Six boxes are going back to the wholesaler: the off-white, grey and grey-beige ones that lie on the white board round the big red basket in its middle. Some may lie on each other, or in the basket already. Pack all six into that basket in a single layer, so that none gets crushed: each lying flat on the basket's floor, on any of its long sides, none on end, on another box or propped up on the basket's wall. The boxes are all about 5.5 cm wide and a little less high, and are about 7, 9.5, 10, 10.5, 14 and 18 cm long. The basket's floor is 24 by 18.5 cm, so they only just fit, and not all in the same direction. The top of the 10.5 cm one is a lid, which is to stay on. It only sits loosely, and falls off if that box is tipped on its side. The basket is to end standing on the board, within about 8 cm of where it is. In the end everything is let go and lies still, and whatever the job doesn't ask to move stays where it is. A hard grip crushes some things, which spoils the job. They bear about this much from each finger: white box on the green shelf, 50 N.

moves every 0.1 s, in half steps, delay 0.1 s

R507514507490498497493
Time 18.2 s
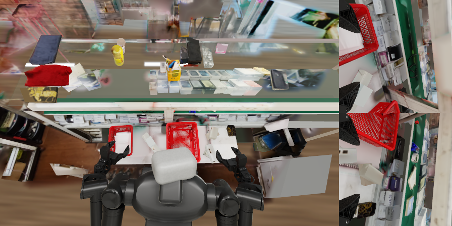C567 R593764302485557581598498520093e578725171 L425765312526556578595499469092e427728180

R514526514477496495492
R515526520473494492487e616524567
R511526521473492492490e616520581
R501534510470492490490
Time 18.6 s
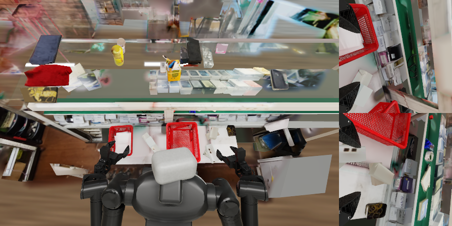C567 R595771303485571569597499522083e592729181 L425765312526556578595499469092e427728180

R495536505470492490494
R477536495471492494495
R472538490471494494500
R470534488475494493500
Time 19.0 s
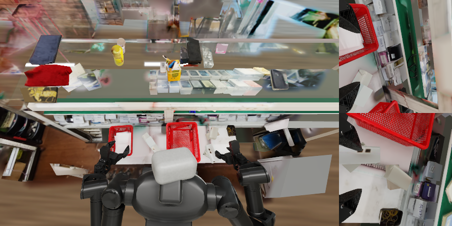C567 R593780301487585550596499527075e608732198 L425765312526556578595499469092e427728180

R477534479473496492500e580446568
R479532477475496493500e570442559
R488522483483496496500e551448536
R492520485488498498500
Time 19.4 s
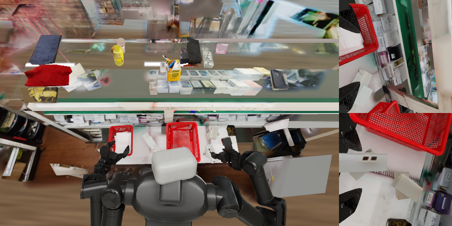C567 R588785299489592539596499529074e620725209 L425765312526556578595499469092e427728180

R490518485488498498500
R490516487488498498500e536446528
R493512493492498497500e535442524
R496514486492498497500
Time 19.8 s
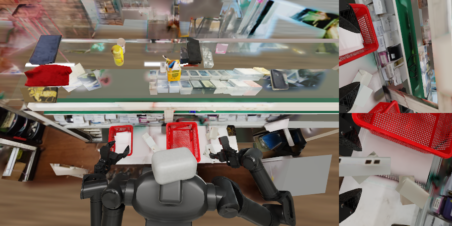C567 R586788297490595531595500531074e627716215 L425765312526556578595499469092e427728180

R494514487492498499500
R495510493494500499500
R495508495496500499500e517464522
R496508497496500499500e517464520
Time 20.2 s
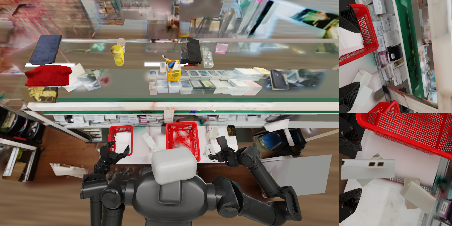C567 R585790295491596527595500531074e630711218 L425765312526556578595499469092e427728180

R499506492
R499502494
hold
hold
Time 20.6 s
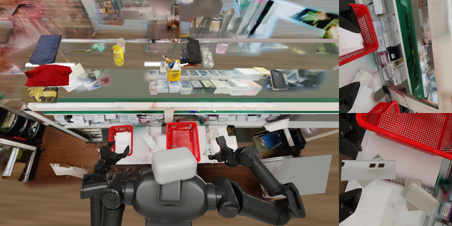C567 R584791295492597525595500531074e632707221 L425765312526556578595499469092e427728180

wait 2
R499522506
R497542510
R495548509
R495548509
R497538506
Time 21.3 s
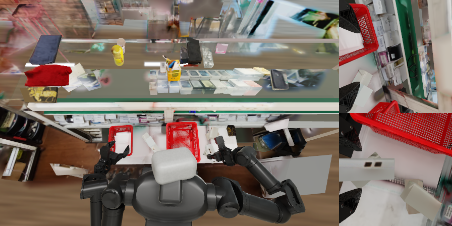C567 R584798297492596525595500531074e633706223 L425765312526556578595499469092e427728180

R499528504
R499514504500498500460
R500504502500498500460
R500500502500500500460
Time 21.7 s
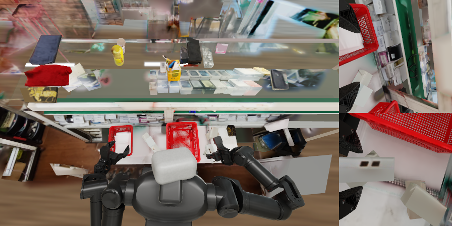C567 R584803298492597525595500531057e633705226 L425765312526556578595499469092e427728180

R500500502500500500460
R500500502500500500460
R500498502500500500460
R500498502500500500460
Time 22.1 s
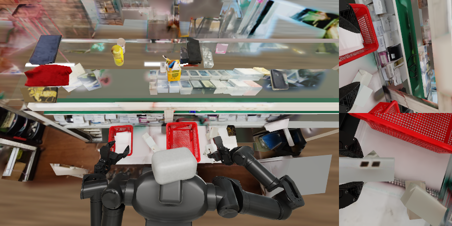C567 R584803298492597524595500532043e633705227 L425765312526556578595499469092e427728180

R498478502
R497456504500502498490
R484444516503504494490
R473442524503506492490
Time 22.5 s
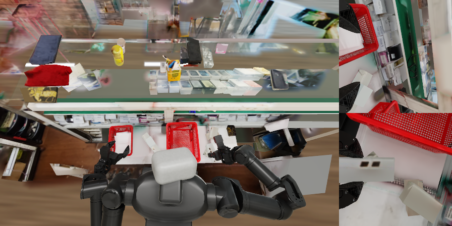C567 R583798299493597524596499530043e634703228 L425765312526556578595499469092e427728180

R465448525503506492490
R484470514501504492490
R471466522501506496490e491340612
R458464536503508494490e474292657
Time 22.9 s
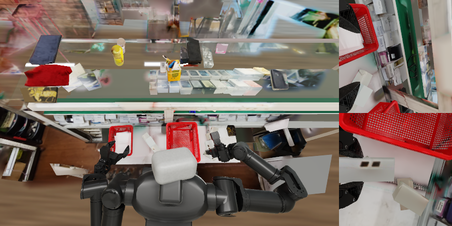C567 R578790302499597525596494526043e635699237 L425765312526556578595499469092e427728180

R456458546502512488490e456268687
R445464556502514486490e434260717
R434470563502514484490e411252740
R431476570502514482490e391242755
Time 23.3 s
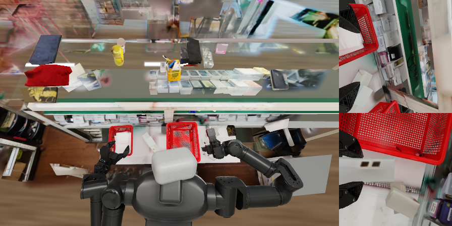C567 R571786307501596526598493520043e633699247 L425765312526556578595499469092e427728180

R435482573501512478490e369234760
R443486574501512474490e352234752
R458488576502512469490e338242735
R481492581503516463490e328266706
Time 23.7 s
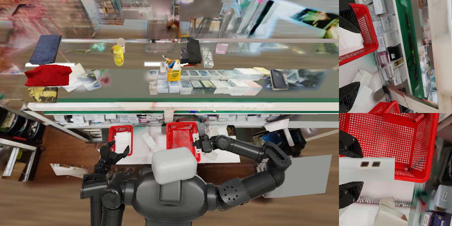C567 R552785314499597524599496517043e625693269 L425765312526556578595499469092e427728180

R514498593506520457490e328306666
R534508602512520456490e348378615
R504516578510510472490
R482524517499504492490
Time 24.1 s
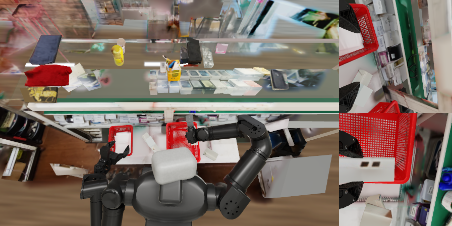C567 R548786329520594526597477506043e601670296 L425765312526556578595499469092e427728180

R483530508499504496490
R487536508
R486540504497502496490
R492524503
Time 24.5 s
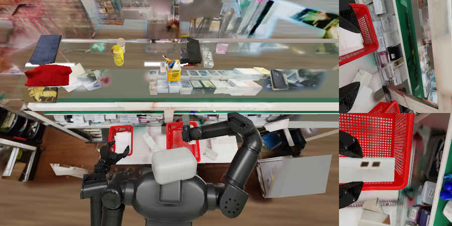C567 R545792331524594525596474504043e593674301 L425765312526556578595499469092e427728180

R496520501
R496522499500502500490
R498524498
R499520496
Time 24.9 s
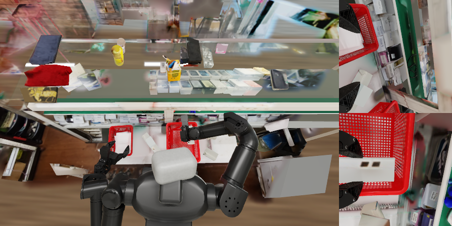C567 R544797332525594525596473502043e591677303 L425765312526556578595499469092e427728180

R500514498
R498512498
R498512500500500498490
R500514498
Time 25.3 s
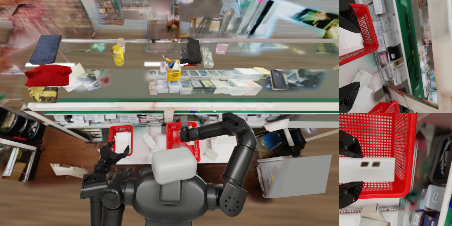C567 R543799332525594525596473502043e590679303 L425765312526556578595499469092e427728180

R500514498
R502508498
hold
hold
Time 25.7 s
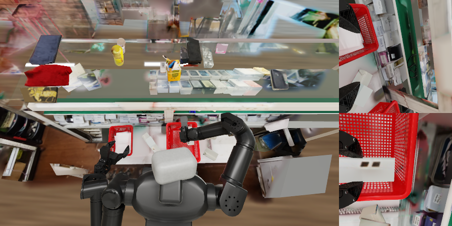C567 R544801332526593524596473502043e588681304 L425765312526556578595499469092e427728180

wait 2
R500516498
R501530496
R503536494 Le475474493
R501534496 Le464466491
R500530498 L497504496
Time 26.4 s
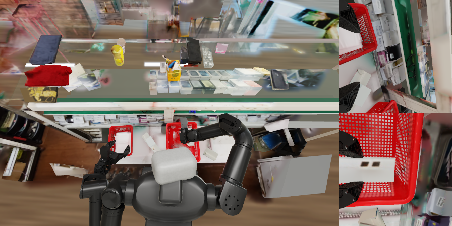C567 R544806331526593525596473502043e587684304 L425765312526556579595499469092e425726179

R502526500
R502522500 Le467466494
R502518500 Le457456492
R500510498498500500524e504516497 L499504496
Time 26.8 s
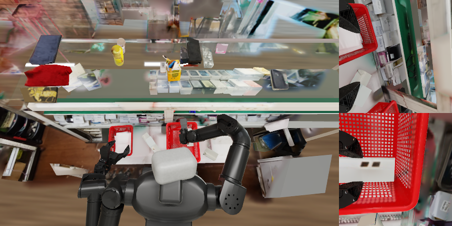C567 R544811331526593525596473502043e586687305 L425765312526556579595499469092e421722178

R500502498498500500524e506512497
R500500500500502500521
R500500500500502500509
hold
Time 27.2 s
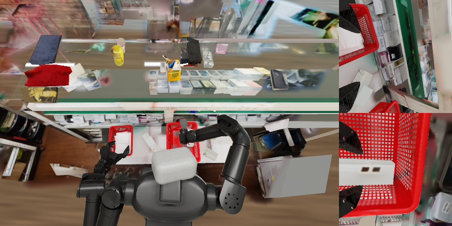C567 R544812331526594524596473502064e587689305 L425765311526556578595499469092e419720178

hold
hold
hold
R496478497 L497508521496494501500
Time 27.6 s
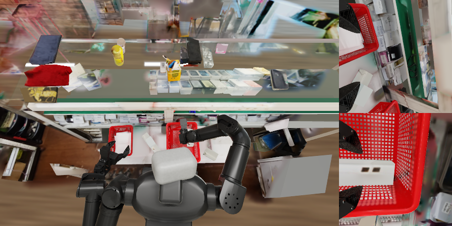C567 R544812331526594524596473502065e587689305 L425765311526556578595499469092e418719178

R489456495 L495518539490488503500
R498440498500502502500 L501520556488484504490e445572584
R512438502501504504500 L509520565488484504490e452588609
R535442505503506506507e565470469 L516526560484480504486
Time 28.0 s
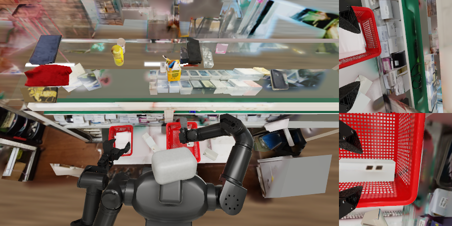C567 R543805330526594523596473501065e589685304 L424769317518562576598498478091e412728187

R545446506503508508507e573474460 L526526559482476502491
R553456505501512510508 L545518549484474500492e560614665
R556460509501512510500 L554514541486472498495e516552621
R559474506501512510500 L558530512476468499500e482514579
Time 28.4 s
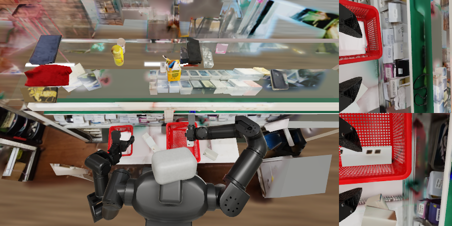C567 R553794331522595522598479494072e603679295 L428776327503572569600500496076e416751217

R557486507503512510500 L574538498469466496500e473506570
R557494505503512510500e558508448 L584544479463464495500e428476564
R557496505503510510500e555512444 L592548466461466495500e344412587
R557498507503512510500 L589548454463474497500e297338646
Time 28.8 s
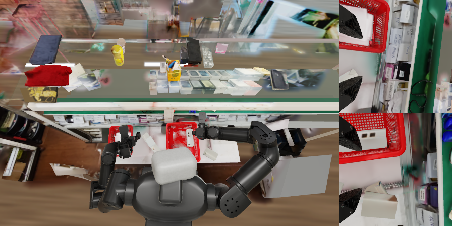C567 R565792332518596522598485486074e615677285 L438778330492580560598497518074e409750229

R557498507503512508500 L578546451466474501500e317292714
R560498508503512508500 L567550443466470501500e377292744
R560498508503512510500 L542560434460458503500e439284770
R537498507503508506500e524512465 L489562435463456511500e462308719
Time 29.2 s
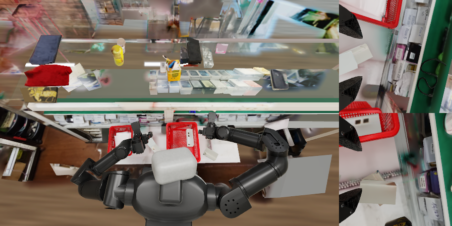C567 R576792333513597522597492478074e623679275 L460779329498586551597490521074e390734252

R531498506503506504500e520514469 L461570437462446515500e489316707
R531500504503506506500 L440572441462440517500e509332686
R537500505503508506500 L431568449464440519500e524352662
R521500503 L417558465473446522500e523374628
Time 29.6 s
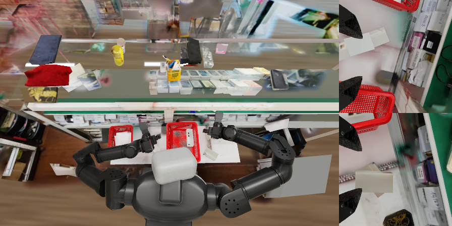C567 R583792333510597523596496473074e627681268 L473783323501592540595487529074e390722274

R517498506502502502500 L424546478479454521500e528402601
R517498504502502502500 L448532487486466516500e530432575
R521498503 L483514494493484509500
R514498502502502502500 L511506494496496501500
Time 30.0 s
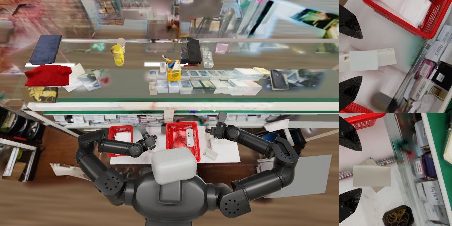C567 R587792334510597523596498471074e629681265 L465790319485595526585499552074e394709290

R513498504 L514504496496498499500
R510500503502502502500 L512504496498498498500e517482524
R509500505 L514502498498496498500e522476529
R508500503500502502500 L512500496
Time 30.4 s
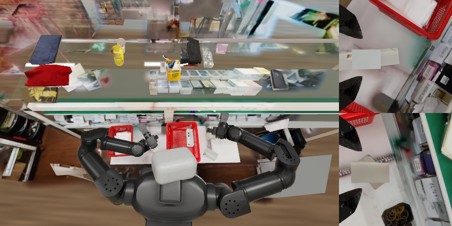C567 R590792334509597524595499470074e630682263 L467791318485596523583500555074e397708293

R510498503 L514502496498498498500
R506498501 L508504497
L506502499e510480515
L504500499e510480515
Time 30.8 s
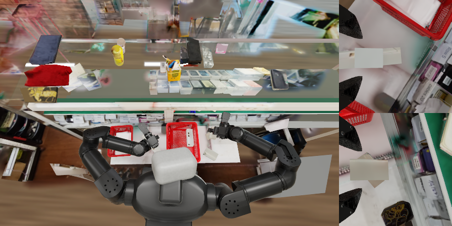C567 R591792334508597524595499469074e630682262 L468791317485597521582500557074e399706296

L502496500
hold
hold
hold
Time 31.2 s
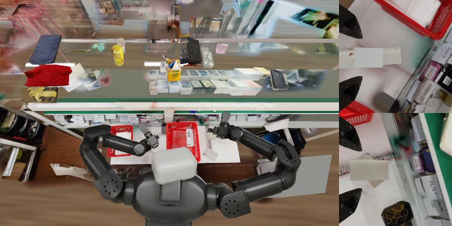C567 R591792334508597524595500469074e630682263 L468791317485597521583500556074e400704297

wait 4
R503518506
R504536512502502500500
R507548509
R505550505
R507540505
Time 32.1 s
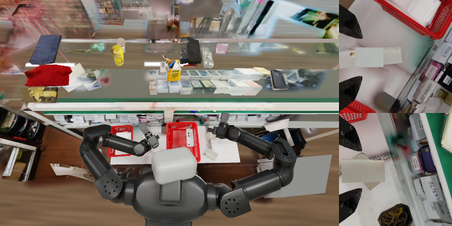C567 R591798337508596526595501468074e629683266 L468791317485597521583500556074e401704297

R504530503
R504516499498500500460
R502506498498500500460
R502502500498500500460
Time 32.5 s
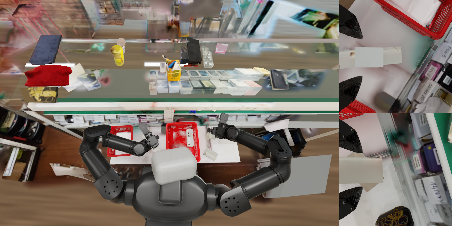C567 R592802338508596525595500468058e627684269 L468791317485597521583500556074e401704297

R500502498500500500460
R500504498500500500460e501508496
R499504496498500500460
R499504496498500500460
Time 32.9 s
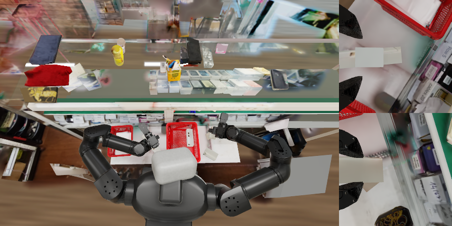C567 R592802338508596526595500468045e627685269 L468791317485597521583500556074e401704297

R499482494
R497460492500498498490
R483442492499494496490
R468438490501492494490
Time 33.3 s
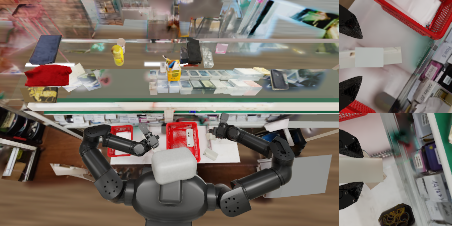C567 R592798336509597523595498469045e628684267 L468791317485597521583500556074e401704297

R462440485501490494490
R459444481499488492490
R455450478501488492490
R448458475501488492490e502506498
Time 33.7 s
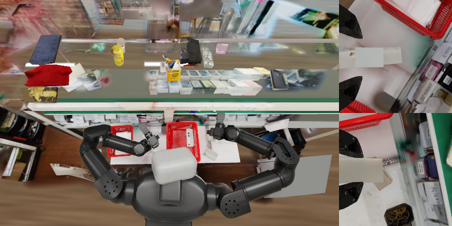C567 R585788331513597522597493476045e629681265 L468791317485597521583500556074e401704297

R445472469501488494490e499512504
R443482467499490496490
R443490463499490494490
R441494463501490494490
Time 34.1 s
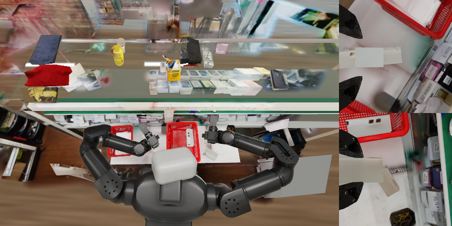C567 R576784325516596523598488482045e629682266 L468791317485597521583500556074e401704297

R442498461501490494490
R442498461499490494490
R440496462499490494490
R440496462501490494490
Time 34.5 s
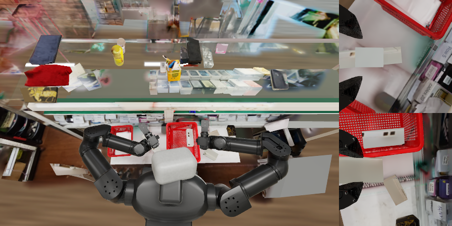C567 R564783316520595523598483488045e624682275 L468791317485597521583500556074e401704297

R440498462501490496490
R440498462499490496490
R440502462499490494490
R441506463501490494490
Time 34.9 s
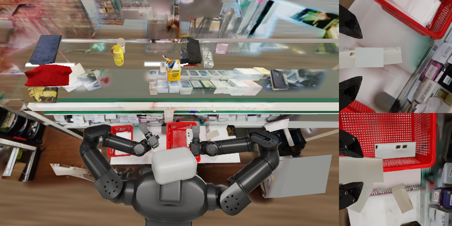C567 R553784308523594524597478493045e616684285 L468791317485597521583500556074e401704297

R461506477500492498490e450490547
R472518484500494498490e449484541
R481522492503494496490
R478526487501492496490
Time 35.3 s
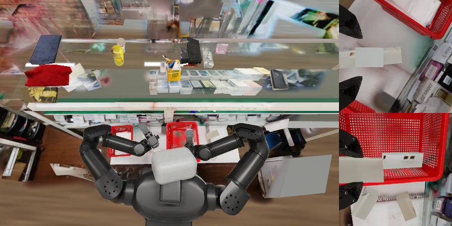C567 R546787303524594525597476498045e606685294 L468791317485597521583500556074e401704297

R487516492e459494526
R490516499e459482526
R495516505502496498490
R496516503
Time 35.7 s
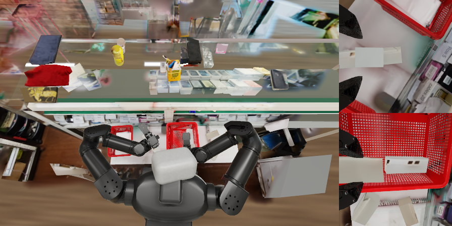C567 R544791301525593526597474500045e598684299 L468791317485597521583500556074e401704297

R494514503
R492512503e466486517
R492510503e460478519
R495504507502496498490
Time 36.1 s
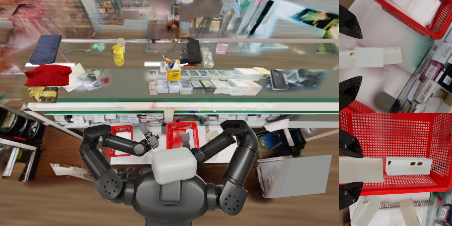C567 R544794300525593526596473501045e594684301 L468791317485597521583500556074e401704297

R494506503
R492508503
R492506501e481496509
R492502503e483492506
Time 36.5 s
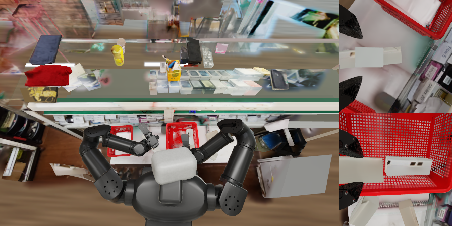C567 R544796300526593526596472502045e590683303 L468791317485597521583500556074e401704297

R495496505
R494496503
R492496501
R492496503
R494498501
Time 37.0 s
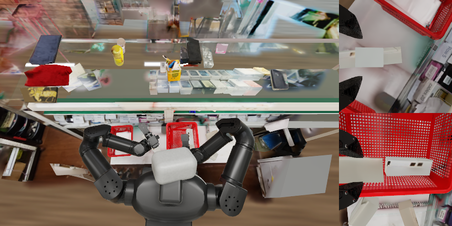C567 R543796301526593526596472502045e589682304 L468791317485597521583500556074e401704297

hold
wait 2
R500514498
R500530498500502500490
R502538498
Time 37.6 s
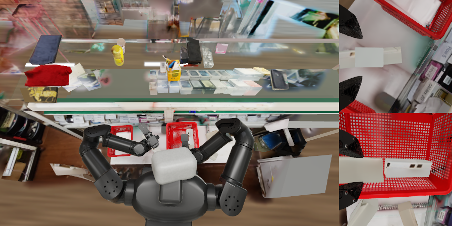C567 R543797301526593527596473502045e588683304 L468791317485597521583500556074e401704298

R502538500 Le513470519
R502536502 L498520502e517474520
R503536504e484520504 L493536509
R503532504 L487550506
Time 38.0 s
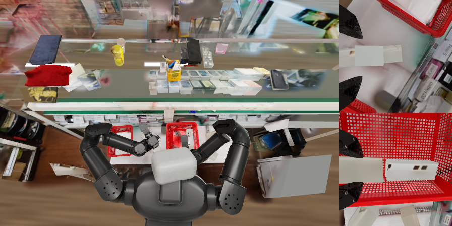C567 R543805301526593526596473501045e586688305 L469793318486597522583499556074e402702300

R503528504 L489548506
R502522502 L491538505
R500518502 L492530503e511496509
R500512502500500500525 L496518501500500500460e511490511
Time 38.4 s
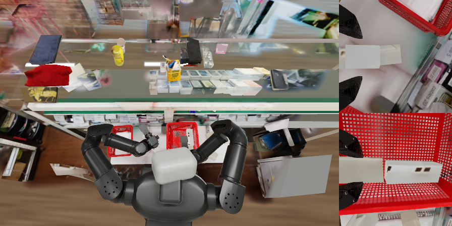C567 R543809301526593526596473501045e584691305 L467801319486597522583500556074e403704299

R500506502500500500525 L496506503500500502460
R500502500500500500522 L496502503500500500460
R500502500500500500510 L496502503500498500460
L496502501500498500460
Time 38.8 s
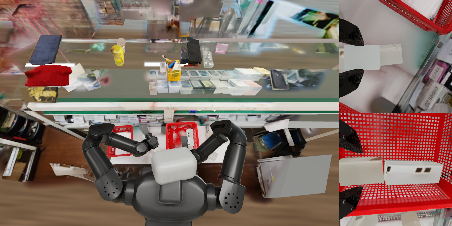C567 R543810301526593526596473501068e584692305 L467802319486597522583500555043e404703301

L496502501500498500460
L498502500500500500460
hold
R496478497
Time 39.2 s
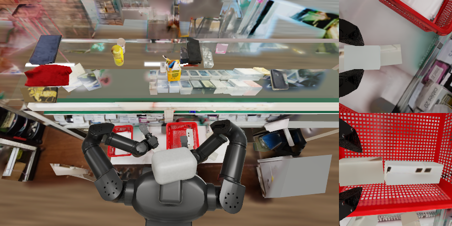C567 R543810302526593526596473501069e584691305 L467803319486597522583500556043e404703301

R489456493
R485436496500492502500
R488428500500482502500
R499426506501472504500
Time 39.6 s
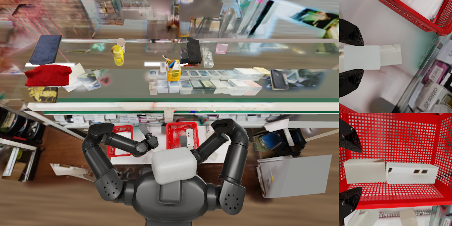C567 R541802300525593527596473505069e585685305 L467803319486597522583500556043e404703301

R505428509501466506500 Le507488509
R523444521501464506500 Le509488509
R536462531501462504500
R554478543501464504500e567436443 L502478502
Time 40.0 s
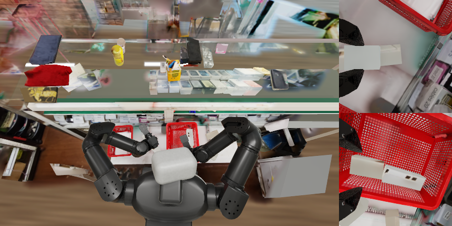C567 R543791301513594530592478531069e593668299 L467803319486597522583500556043e405701302

R561488546501464504500e568448438 L506454503500502500490
R565494550501466504500 L528442512502510500490
R565496548501466504500 L547444518502516498490
R567494550500466502500 L557448519500520498490
